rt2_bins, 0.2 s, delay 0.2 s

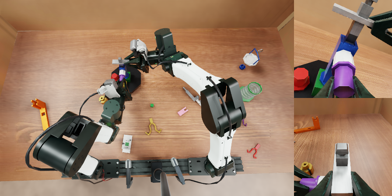R 429 106 185, 3 96 -28, 100 -3 0, 20. L 366 136 127, 98 -11 -14, -4 -91 41, 20. Camera 61 25 785, 32 0 -95, -2 -100 -1

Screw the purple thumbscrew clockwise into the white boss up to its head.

0 128 128 128 128 128 128 236 128 128 128 128 128 128 159
